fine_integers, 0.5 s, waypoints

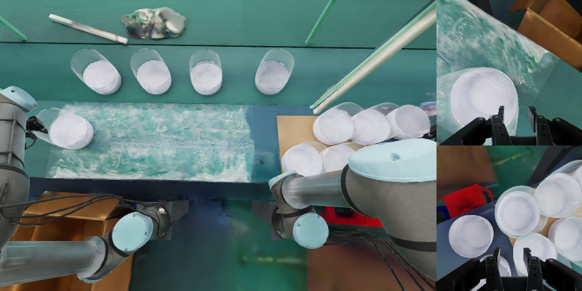R 310 -755 268, 0 0 -100, 39 92 0, 44. L 373 776 147, 1 0 -100, -50 87 0, 44. Camera 140 8 910, 23 0 -97, 0 -100 0
30991,-75456,26799,-6318,-30772,16,4353,37255,77578,14725,-8084,30262,36,4396

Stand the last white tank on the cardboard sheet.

30994,-75466,26796,-6335,-30770,21,4342,37166,77594,12902,-8095,30295,25,3994
